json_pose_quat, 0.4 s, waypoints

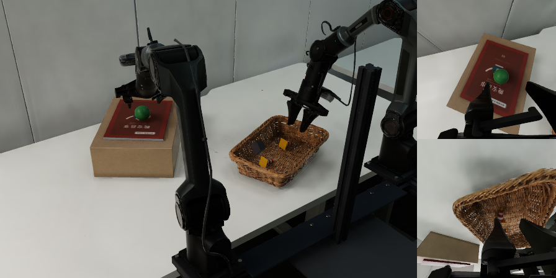R 262 -210 93, 0 32 -95, -100 1 0, 42. L 490 177 189, 56 -16 -81, -27 -96 0, 75. Camera -592 705 805, 70 -48 -53, -57 -82 0
{"right": {"position": [0.262, -0.210, 0.093], "rotation": [0.117, -0.693, 0.702, 0.116], "gripper": 0.042}, "left": {"position": [0.490, 0.177, 0.189], "rotation": [0.041, 0.943, -0.128, 0.304], "gripper": 0.075}}

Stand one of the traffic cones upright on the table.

{"right": {"position": [0.263, -0.182, 0.045], "rotation": [0.112, -0.708, 0.687, 0.119]}, "left": {"position": [0.521, 0.170, 0.134], "rotation": [0.043, 0.943, -0.126, 0.305], "gripper": 0.076}}
